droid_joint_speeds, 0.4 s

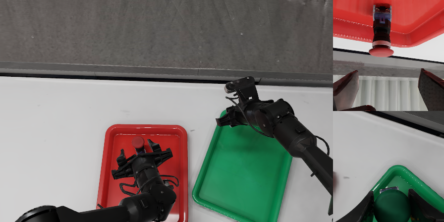R joints 24 95 -71 -4 37 5, 397 -135 144, 49 18 -85, 35 -94 1, 37. L joints -60 95 -44 67 60 50, 289 138 117, 76 29 -58, -37 93 -2, 72. Camera 9 36 898, 46 3 -89, 2 -100 -2

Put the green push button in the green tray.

[-0.14, -0.24, 0.47, 0.12, -0.24, -0.21, 0.74, 0.00, 0.00, 0.00, 0.00, 0.00, 0.00, 0.25]
